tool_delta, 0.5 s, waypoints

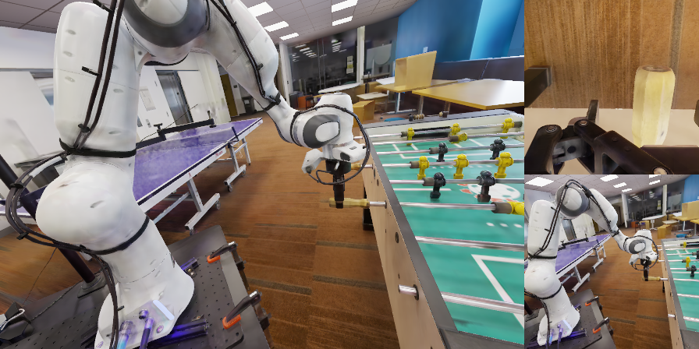R 195 401 572, 0 100 0, 33 0 94, 87. Camera 489, -8 41 91, 98 19 0

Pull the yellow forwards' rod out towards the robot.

R497507519499501499500
